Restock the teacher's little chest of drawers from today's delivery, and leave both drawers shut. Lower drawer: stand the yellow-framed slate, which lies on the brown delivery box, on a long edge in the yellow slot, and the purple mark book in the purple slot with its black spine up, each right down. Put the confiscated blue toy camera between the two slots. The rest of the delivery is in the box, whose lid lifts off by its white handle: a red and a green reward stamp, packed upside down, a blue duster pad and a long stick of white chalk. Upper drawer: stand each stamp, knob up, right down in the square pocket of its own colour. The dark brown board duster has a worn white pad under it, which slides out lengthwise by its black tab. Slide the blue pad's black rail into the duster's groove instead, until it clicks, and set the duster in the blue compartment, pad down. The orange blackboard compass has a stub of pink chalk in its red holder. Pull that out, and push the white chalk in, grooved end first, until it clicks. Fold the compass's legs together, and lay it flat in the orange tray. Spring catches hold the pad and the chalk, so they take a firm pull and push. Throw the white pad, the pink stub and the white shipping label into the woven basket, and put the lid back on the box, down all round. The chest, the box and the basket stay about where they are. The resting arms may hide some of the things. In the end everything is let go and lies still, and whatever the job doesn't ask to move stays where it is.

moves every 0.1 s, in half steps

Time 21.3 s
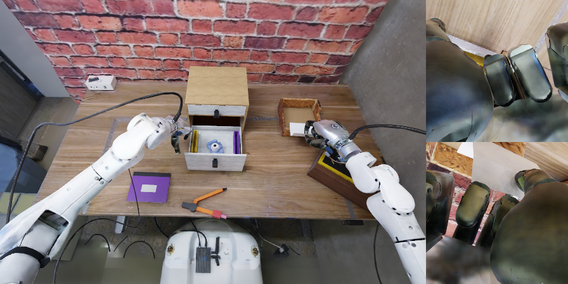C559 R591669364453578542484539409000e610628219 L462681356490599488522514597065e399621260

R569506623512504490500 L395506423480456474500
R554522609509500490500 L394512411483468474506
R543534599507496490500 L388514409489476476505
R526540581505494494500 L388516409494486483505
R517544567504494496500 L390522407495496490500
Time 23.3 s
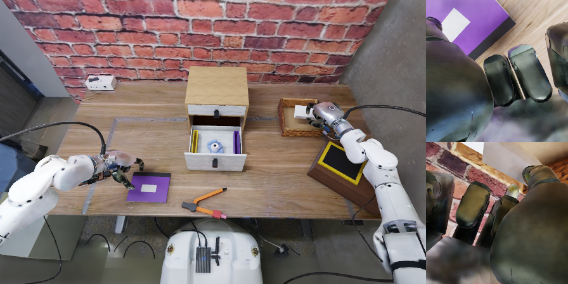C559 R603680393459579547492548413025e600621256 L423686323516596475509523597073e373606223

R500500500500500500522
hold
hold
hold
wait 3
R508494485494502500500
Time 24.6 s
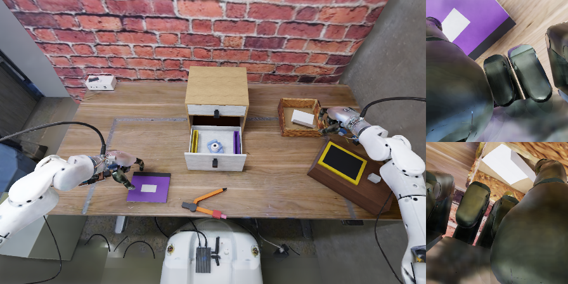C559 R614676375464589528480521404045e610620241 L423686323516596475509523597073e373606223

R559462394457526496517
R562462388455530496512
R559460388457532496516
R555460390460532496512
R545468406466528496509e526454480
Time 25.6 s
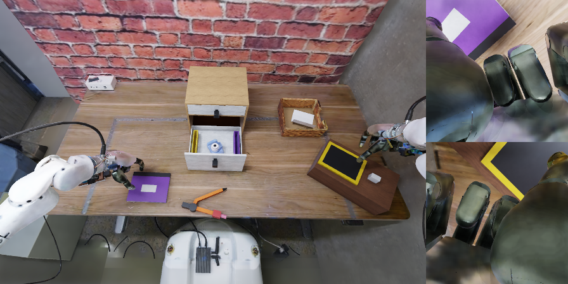C559 R634665337472596492445477420073e621607230 L423686323516596475509523597073e373606223

hold
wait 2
R503526511
R505548524497502500500
R502542518
R501534517
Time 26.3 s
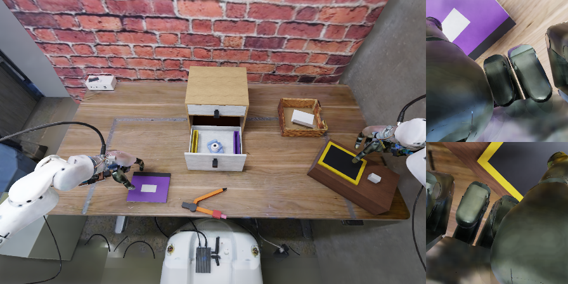C559 R635672341472596491444476421073e619609233 L423686323516596475509523597073e373606223

R505530518
R503534514
R502524510
R500520506
R499518504
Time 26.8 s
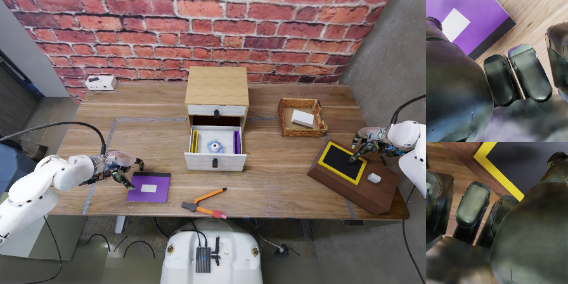C559 R636678343472596491444476421073e617612236 L423686323516596475509523597073e373606223

R499518501
R500516503
R501512501
R500512500
R500514500
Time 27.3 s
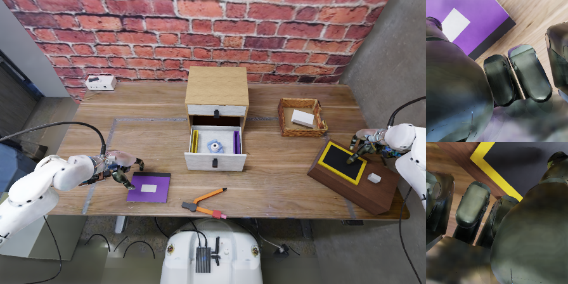C559 R636681344472596491444476421073e616613237 L423687323516596475509523597073e373606223

R499514499
R499510499
R500504500
hold
hold
R493500490
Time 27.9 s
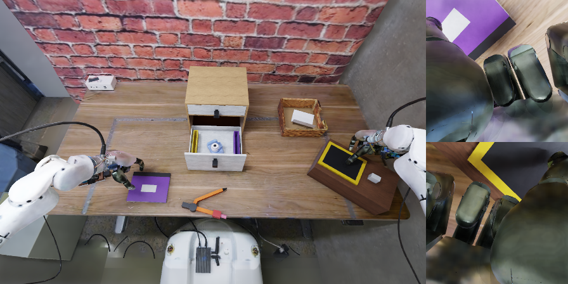C559 R636682343472596491444476421073e616613236 L423687323516596475509523597073e373606223

R485498481
R476498470
R473500464
R482502475
R485504475
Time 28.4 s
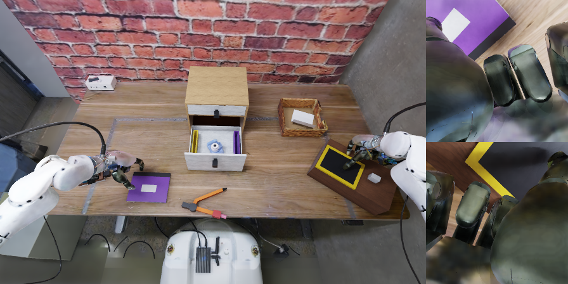C559 R631682338472596492444477421073e618613230 L423687323516596475509523597073e373606223

R483502474
R480502474
R486502482
R489502485
R489502485
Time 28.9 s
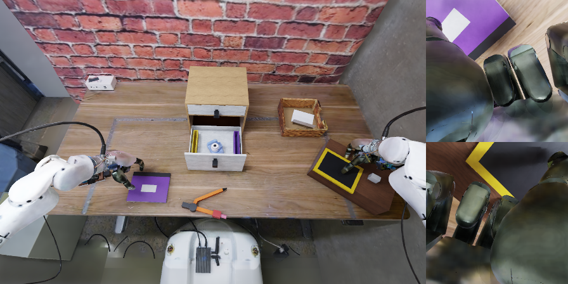C559 R628681334472596492444477421073e619613226 L423687323516596475509523597073e373606223

R488502484
R489502482
R491502483
R489502485
R493502490
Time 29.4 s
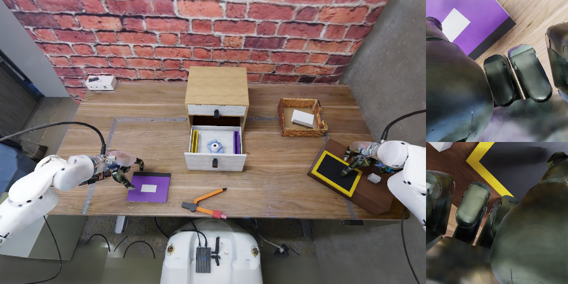C559 R626681331472596492444477421073e619613223 L423687323516596475509523597073e373606223

R495504493
R498502496
R498502496
R498502496
R498502496
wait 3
R506488508
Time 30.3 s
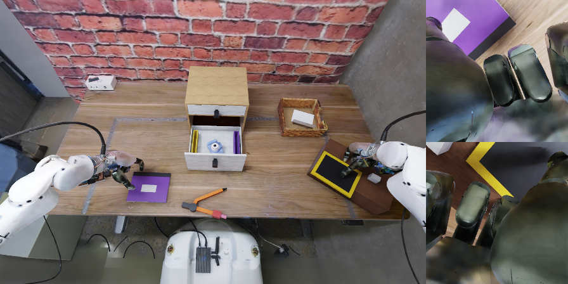C559 R625682330472595491444476421073e619613223 L423687323516596475509523597073e373606223

R512476516
R511450515504496501500
R506430508507494504500
R501454501515482511500
R500490497519470518500
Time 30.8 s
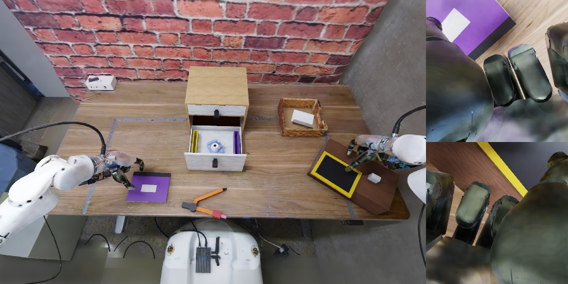C559 R625672332466594493455478414073e621610220 L423687323516596475509523597073e373606223

R504514487522470523496
R506512484524472524500
R506508481527476524500
R505508480528480526500
R499510475530482530500
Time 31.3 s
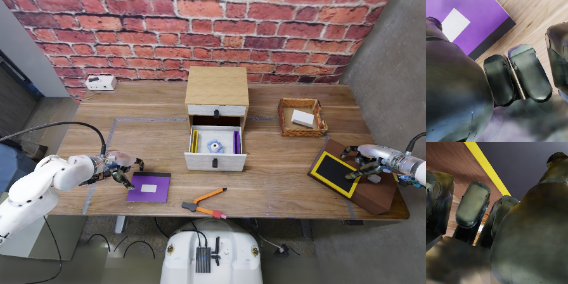C559 R623675328446584503482492402072e619616211 L423687323516596475509523597073e373606223

R497508470531484531500
R494504462530490535493
R491500459530496541493
R488496454526504548494
R484496447522510553500
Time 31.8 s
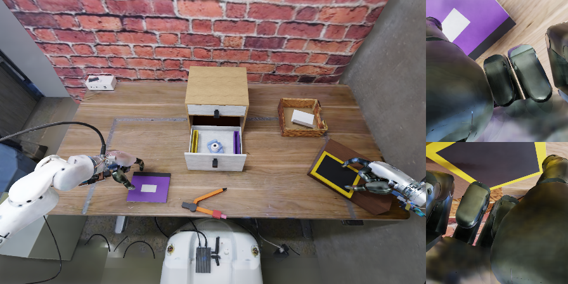C559 R619674317419556519486513402061e614623210 L423687323516596475509523597073e373606223

R481498444512516555500
R479498446504518555500
R479500449497518554494
R478500453494520554494
R476500459491522554500
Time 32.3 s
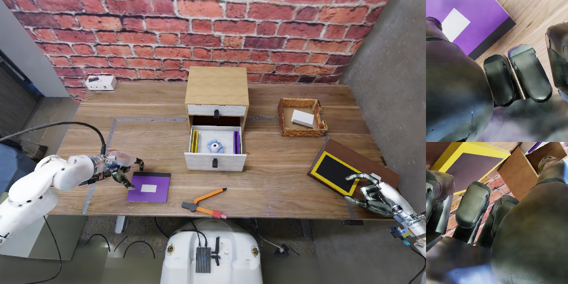C559 R614671305407510535465502406054e606631198 L423687323516596475509523597073e373606223

R474500460488522554500
R476500464487524553495
R477500468485524552495
R476500473484524550500e474480416
R475500477484526550500e475474420
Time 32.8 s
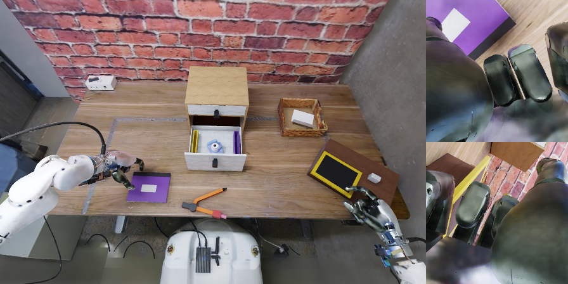C559 R610670299422474557450471418049e598630177 L423687323516596475509523597073e373606223

R469508477482526549494
R469510477480526549494
R474508484478526548500
R475508488478526548500
R480512495477528546500
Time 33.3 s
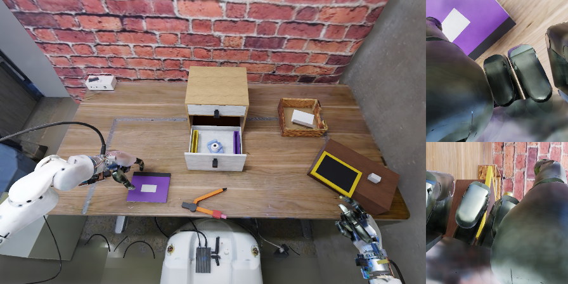C559 R605673295455459580453435440043e590624161 L423687323516596475509523597073e373606223

R483514501477528546500
R486516509476528544500
R489520515476528544500
R494522522476530544500
R497524527475530542500
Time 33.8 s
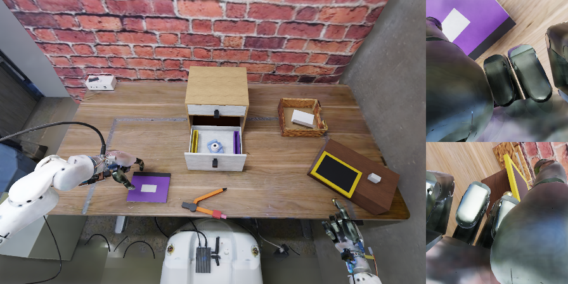C559 R604680298496470595473409470043e585623155 L423687323516596475509523597073e373606223

R500524535476530541500
R502522540478532536500
R502518537481528529500
R500512535486524525500
R503508527491516516500
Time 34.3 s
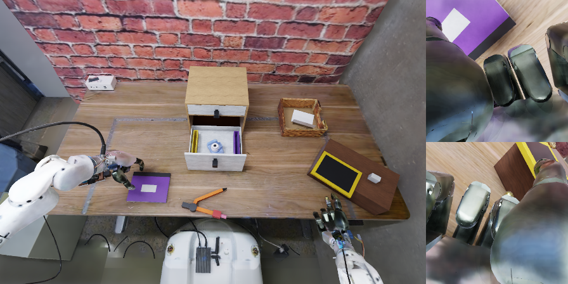C559 R605687305525491596495400492043e580631161 L423687323516596475509523597073e373606223

R501500520496510510500
R503500508499506504500
R502498504
hold
R503498503
R503498503
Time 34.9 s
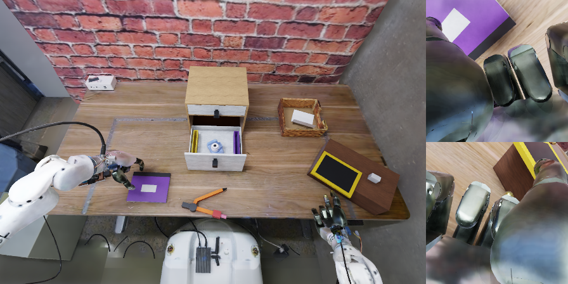C559 R605687306529493596498400493043e579633163 L423687323516596475509523597073e373606223

hold
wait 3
R515502519
R524504536
R526502537
R520500532
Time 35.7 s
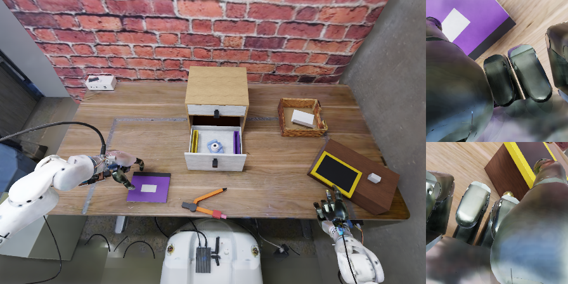C559 R609687312529493595498400493043e581636168 L423687323516596475509523597073e373606223

R514502526
R512500522
R511500518
R508500515
R505500515
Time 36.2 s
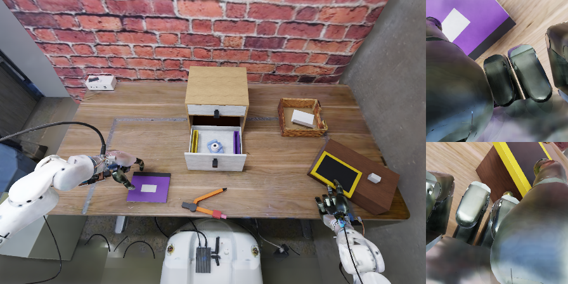C559 R611687317529493595498400493043e583638173 L423687323516596475509523597073e373606223

R505500515
R503500514
R503500511
R500502506499498499460
R499502501499498499460
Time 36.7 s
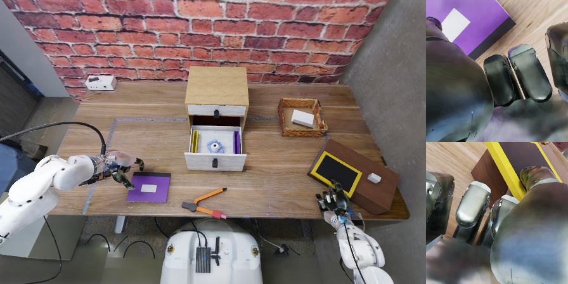C559 R612687320529493595498400493008e584638175 L423687323516596475509523597073e373606223

R497502500500498500492
hold
hold
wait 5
R500486500
R500470500
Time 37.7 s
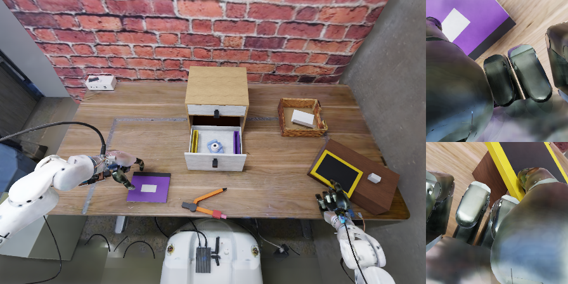C559 R611687319528494596499400494005e585638175 L423687323516596475509523597073e373606223

R494442503503498494498
R493418507505496488498
R470430518513488471498
R450450525519482455498
R428472526521476454498
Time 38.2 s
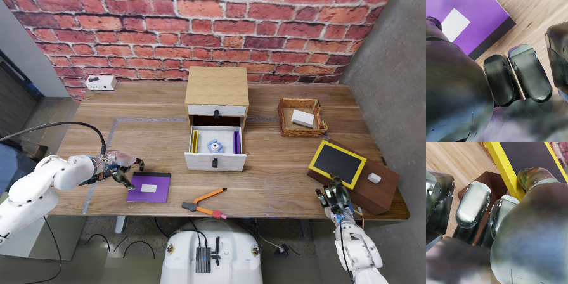C559 R604673323515480597476404484005e586636173 L423687323516596475509523597073e373606223

R425476526521474454498
R430478523522476452498
R432476524522476452498
R430474526522476455498
R432470527523476454498
